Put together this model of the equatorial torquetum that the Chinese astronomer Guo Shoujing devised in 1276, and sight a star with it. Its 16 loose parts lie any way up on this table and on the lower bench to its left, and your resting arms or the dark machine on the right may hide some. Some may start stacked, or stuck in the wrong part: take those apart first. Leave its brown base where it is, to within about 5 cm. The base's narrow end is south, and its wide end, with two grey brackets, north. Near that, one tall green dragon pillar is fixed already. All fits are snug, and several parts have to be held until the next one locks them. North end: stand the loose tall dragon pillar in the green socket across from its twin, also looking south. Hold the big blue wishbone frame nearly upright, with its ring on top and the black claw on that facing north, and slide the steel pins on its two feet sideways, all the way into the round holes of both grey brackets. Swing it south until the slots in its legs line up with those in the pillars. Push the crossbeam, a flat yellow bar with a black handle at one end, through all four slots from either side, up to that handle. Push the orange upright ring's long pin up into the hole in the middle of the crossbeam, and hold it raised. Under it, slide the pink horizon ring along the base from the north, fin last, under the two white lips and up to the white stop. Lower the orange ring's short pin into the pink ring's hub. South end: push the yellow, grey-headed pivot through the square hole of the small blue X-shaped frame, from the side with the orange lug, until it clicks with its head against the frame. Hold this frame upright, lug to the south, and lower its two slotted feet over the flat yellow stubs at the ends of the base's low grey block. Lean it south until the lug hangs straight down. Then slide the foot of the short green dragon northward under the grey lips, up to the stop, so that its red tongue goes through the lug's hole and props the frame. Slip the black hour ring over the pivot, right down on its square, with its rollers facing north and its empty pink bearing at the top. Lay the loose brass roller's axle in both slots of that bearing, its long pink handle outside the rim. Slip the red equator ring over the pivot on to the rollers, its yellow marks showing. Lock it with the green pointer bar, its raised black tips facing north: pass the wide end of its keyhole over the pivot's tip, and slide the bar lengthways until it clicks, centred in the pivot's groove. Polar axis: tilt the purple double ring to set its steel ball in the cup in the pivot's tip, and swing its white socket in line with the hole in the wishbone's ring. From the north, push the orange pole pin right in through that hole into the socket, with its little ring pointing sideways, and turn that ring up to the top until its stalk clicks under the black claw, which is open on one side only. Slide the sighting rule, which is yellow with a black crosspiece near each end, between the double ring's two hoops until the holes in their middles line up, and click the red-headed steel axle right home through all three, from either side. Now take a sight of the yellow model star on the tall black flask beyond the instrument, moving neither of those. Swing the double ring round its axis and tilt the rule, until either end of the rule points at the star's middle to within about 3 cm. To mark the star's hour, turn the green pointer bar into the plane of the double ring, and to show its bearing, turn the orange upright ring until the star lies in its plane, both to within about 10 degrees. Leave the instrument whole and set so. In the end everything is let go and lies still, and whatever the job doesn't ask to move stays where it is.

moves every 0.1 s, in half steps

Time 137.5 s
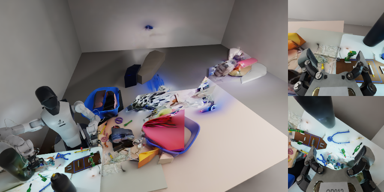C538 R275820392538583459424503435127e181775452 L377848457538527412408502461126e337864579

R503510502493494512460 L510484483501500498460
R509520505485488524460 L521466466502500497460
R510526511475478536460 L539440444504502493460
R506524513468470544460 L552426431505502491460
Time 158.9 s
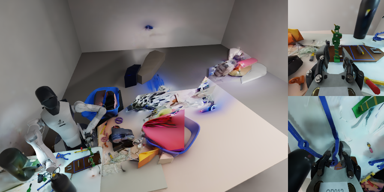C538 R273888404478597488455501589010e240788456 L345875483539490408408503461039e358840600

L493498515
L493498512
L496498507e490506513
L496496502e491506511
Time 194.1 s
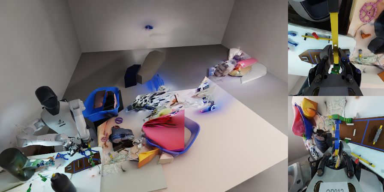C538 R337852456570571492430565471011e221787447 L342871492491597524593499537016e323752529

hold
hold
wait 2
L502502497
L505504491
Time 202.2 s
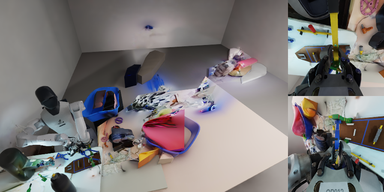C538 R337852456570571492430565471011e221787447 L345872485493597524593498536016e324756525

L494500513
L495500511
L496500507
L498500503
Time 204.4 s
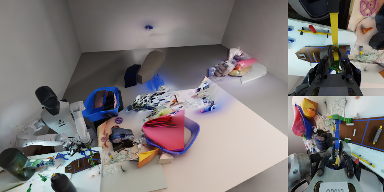C538 R337852456570571492430565471011e221787447 L345872485492596526593498536016e324757525

L504500490
L503500495
L503500495
L503500495
L501500494
L501500494
L503500495
L503500495
L503500495
L503500495
L501500494
L501500494
L503500495
L501500498
L499500502
L497500505
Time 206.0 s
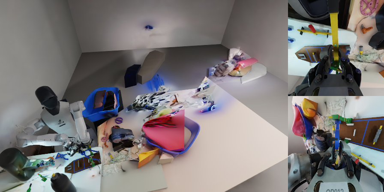C538 R337852456570571492430565471011e221787447 L345872485493596525593498536016e324757525

L496500510
L495500511
L495500511
L496500507
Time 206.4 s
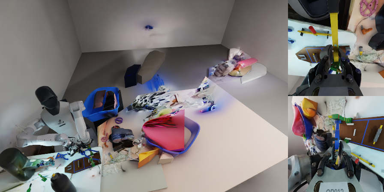C538 R337852456570571492430565471011e221787447 L345872486493597525593498536016e324756526

L498500503
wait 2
R501498498
R502498497
R500496496
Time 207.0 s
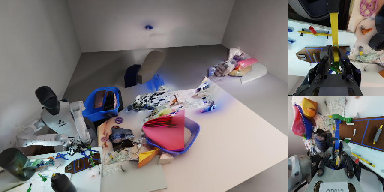C538 R337852456570571492430565471011e222787447 L345872486493597525593498536016e324756526

R500496496502500501490e505478510
R502496497e506474513 L500500500
R503494495 L502500497
R501496494 L502500492
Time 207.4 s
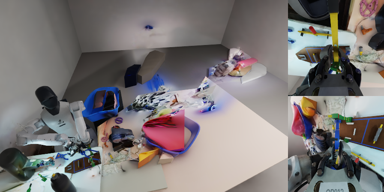C538 R337852456569572493429565471011e222784449 L345872486493597525593498536016e324756526

R501496494 L504500490
R501496494 L502500492
R501496494 L504500490
R502496497 L504500490
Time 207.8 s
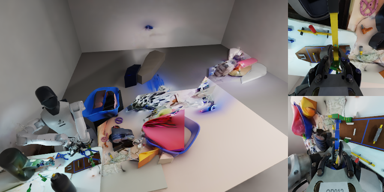C538 R337852456569572493429565472011e222784449 L345872485492596525593498536016e324757525

R502496497e503486507 L505500489
R502496497e503486507 L502500492
R501496498 L503500495
R501496498 L503500495
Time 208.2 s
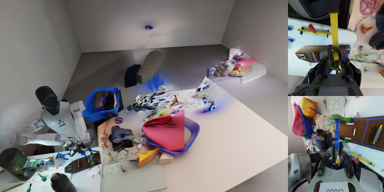C538 R337852456569572493429565472011e223782450 L346872484492596526593498536016e324757525

R501496498 L503500495
R501496498 L503500495
R501496498 L503500495
R501496498 L503500495
L502500497
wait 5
L501500498
L502500497
L502500497501500498528
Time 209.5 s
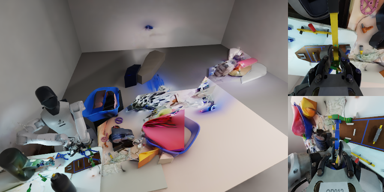C538 R337852456569572493429565472011e223782450 L346872483493597525593498536017e324758524

L502500497501500498528
L499500502502500501522
L496502507502500501505
L498502508
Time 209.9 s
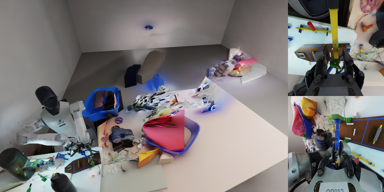C538 R337852456569572493429565472011e223782450 L346872482494597524593497536042e324758524

L498502508
L497500505
L497500505
L497500505
L488502528494500499500
L479504550487500494500
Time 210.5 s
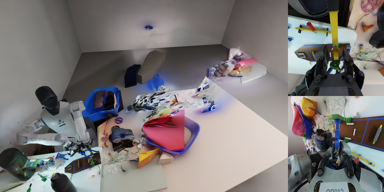C538 R337852456569572493429565472011e223782450 L345872485495598520593497536042e323755526

L473504568485500493500
L469502570485500493500
L468502572483500494500
L470504568483500494500
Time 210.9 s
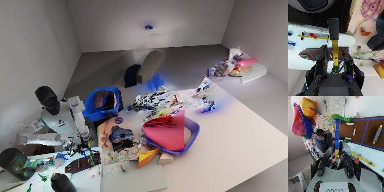C538 R337852456569572493429565472011e223782450 L341872495501600508593497536042e319746535

L479502550492500498500
L481502542495500497500
L484502535490500496500
L480502540492500498500
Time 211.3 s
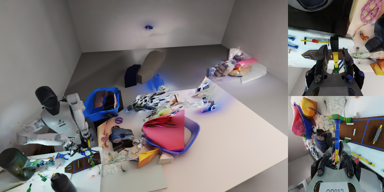C538 R337852456569572493429565472011e223782450 L338873503504600500593496537042e316741540

L485502533494500499500
L491502523
L491502518498500499500
L492500516497500498500
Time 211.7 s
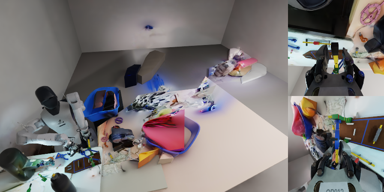C538 R337852456569572493429565472011e223782450 L336873507506600496593496537042e315739543

L490502520
L490502520498500499500
L491502518496500500500
L489502519496500500500
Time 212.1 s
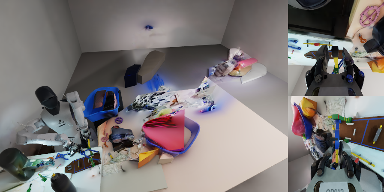C538 R337852456569572493429565472011e223782450 L335873510507599493593496537042e314738545

L493500512
L496500507
L498500503
L497500505
L497500505
L498502503
L498502503
L498502503
L498502503
L498502503
L498502503
L498500503
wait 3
L498496503499500497500
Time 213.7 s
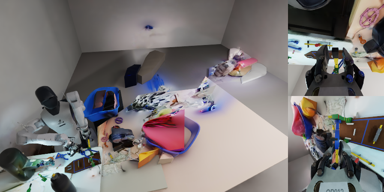C538 R337852456569572493429565472011e223782450 L334873511507599492593496537042e313738546

L495494504
L496496502499502497460
L499498502498502499460
L500498500498500499470
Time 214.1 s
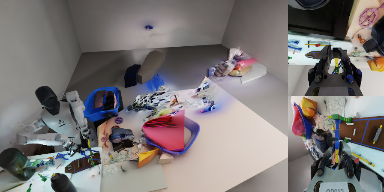C538 R337852456569572493429565472011e223782450 L334872512508599492593495537021e312737547

L498498499500500500479
L499500497500500500479
L501500498500500500480
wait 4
L502498492
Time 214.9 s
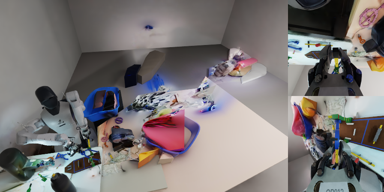C538 R337852456569572493429565472011e223782450 L334872512508599492593495537021e313737547

L506496487502500504490
L509498482
L511500478
L509500477
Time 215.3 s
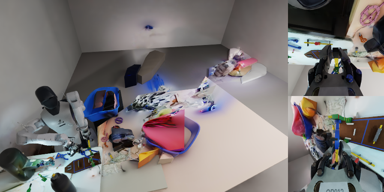C538 R337852456569572493429565472011e223782450 L335872509506600493593496537021e314738546

L510500476
L510500476
L509500477
L509500477
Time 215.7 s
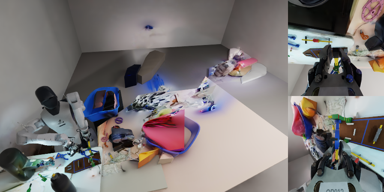C538 R337852456569572493429565472011e223782450 L337872505507600493593497537021e315739544

L509500477
L509500477
L509500477
L509502477
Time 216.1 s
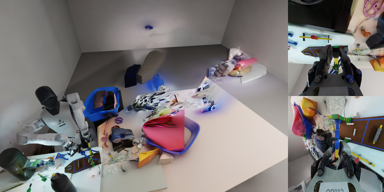C538 R337852456569572493429565472011e223782450 L339872500507600493593497537021e316740542

L509502477
L509500477
L509500477
L508500479
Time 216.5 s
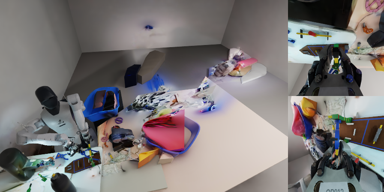C538 R337852456569572493429565471011e223782450 L341872495506600493593497537021e317742540

L506500483
L507502485
L507502485
L506500487
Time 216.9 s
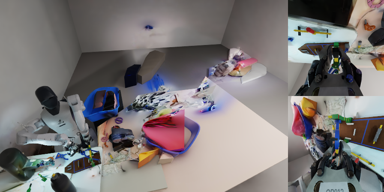C538 R337852456569572493429565471011e223782450 L342872492507600493593497537021e317743538

L506500487
L504500490
L500502496
hold
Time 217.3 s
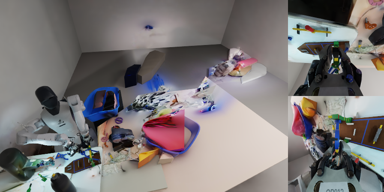C538 R337852456569572493429565471011e223782450 L343872491507600493593497537021e318744537

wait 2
L500500496501498498490
L504500490504498498490
L505500489
L505500489
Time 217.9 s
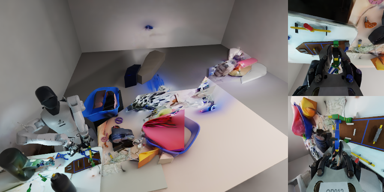C538 R337852456569572493429565471011e223782450 L344872489508600494593495537021e317744536

L504500490
L504500490
L502500492
L504500490
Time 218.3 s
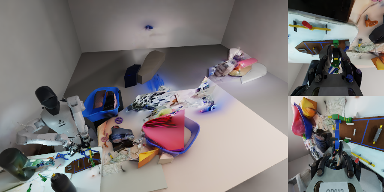C538 R337852456569572493429565471011e223782450 L344872487508600494593495537021e318745535

L503500495
hold
hold
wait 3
L502500497
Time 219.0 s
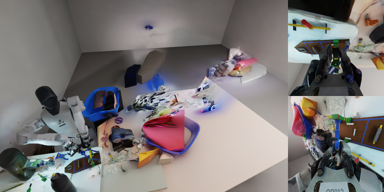C538 R337852456569572493429565471011e223782450 L345872486508600494593495537021e318745535

L502500492
L504500490
L505500489
L505500489
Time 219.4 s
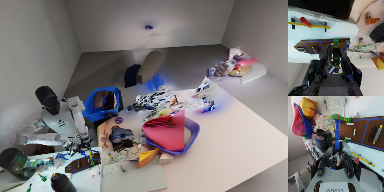C538 R337852456569572493429565471011e223782450 L345872485508600495593495537021e318746534

L505500489
L506500487
L508500484
L507500485
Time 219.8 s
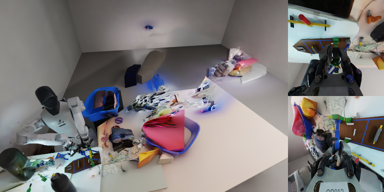C538 R337852456569572493429565471011e223782450 L346872483507600495593495537021e319747533

L506500487
L504500490
L503500495
hold
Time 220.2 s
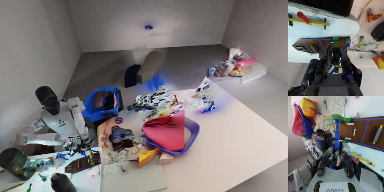C538 R337852456569572493429565471011e223782450 L346872482507600495593495537021e319747533

hold
R500500500500500500514 L501498498500500500514
R500500500500500500511 L501498498500500500512
R500500500500500500509 L501500498500500500510
R497506501
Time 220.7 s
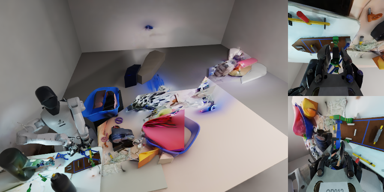C538 R338851456570571492430565471020e222782450 L347872482508600495593495537031e319747533

R497508501
R497506501
R497506501
R497506501
R499508502
R486494503 L497482501
R474480505 L497464501
R465466504 L497448498
R465462507 L496444500
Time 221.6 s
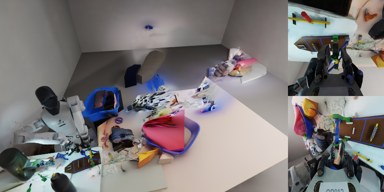C538 R333847456569572492429565472020e217779449 L346865482508600496593495537031e317744536

R470468507 L496454500
R477476507 L497464498
R488488504 L496482500
R496496502 L497492498
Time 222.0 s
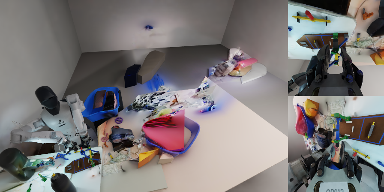C538 R329843456569572492430565471020e213777450 L346859483508600495593495537031e315742540

hold
R500502504
R500502504
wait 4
L508482517505490508488
L514464534509482512488
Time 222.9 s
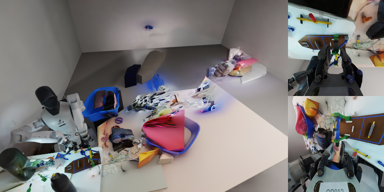C538 R329843457569572493430565471020e213777450 L345859484505600497592497539028e316741541

L505466534513466522492
L485478533519454530500
L470496526521448534500
L459506522524444533500
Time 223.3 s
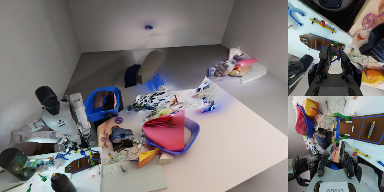C538 R329843457569572493430565471020e213777450 L343854491484598507576507565020e322741543

L454514518524442533500
L451518515522442532500
L451522515522442532500
L448522515523442531500
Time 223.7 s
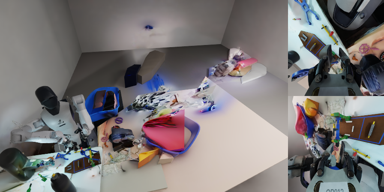C538 R329843457569572493430565471020e213777450 L331858496454588509534508594020e329746541

L447522514523440531500
L448522513522440530500
L449524511523440531500
L450524509523440531500
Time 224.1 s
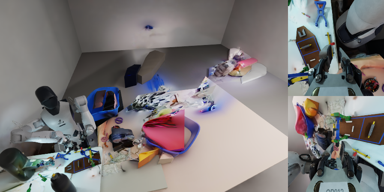C538 R329843457569572493430565471020e213777450 L319862498434575496490497599020e334749540

L449524506523442531500
L449524506523442531500
L449524504525442532500
L450524502524442533500
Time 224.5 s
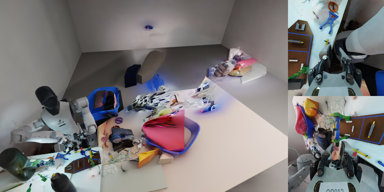C538 R329843457569572493430565471020e213777450 L308866497424560474452476585020e337753538

L450524498526444535500
L449524495527446536500
L448524489531450538500
L446522488532452540500
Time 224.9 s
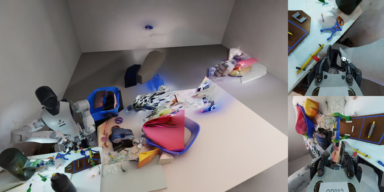C538 R329843457569572493430565471020e213777450 L297869494425547453434448553020e340759533

L449522480533454541500
L447522475535456542500
L447522468538462545500e514548473
L447520468540468546500e517548480
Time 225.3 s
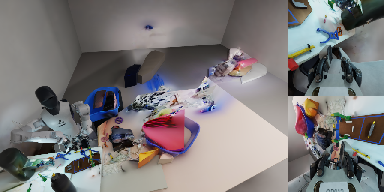C538 R329843457569572493430565471020e213777450 L287872487430539440443419515020e341767527

L451516458542468547500
L449516457546470544500
L442518460549472535500e498520487
L440518461552472530500e535524512
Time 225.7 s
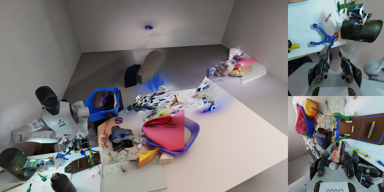C538 R329843457569572493430565471020e213777450 L277875478435542437468409473020e340773523

L433512459556468527500
L430512462556468520500
L424510467555468513500
L423510469556466508500e490522482
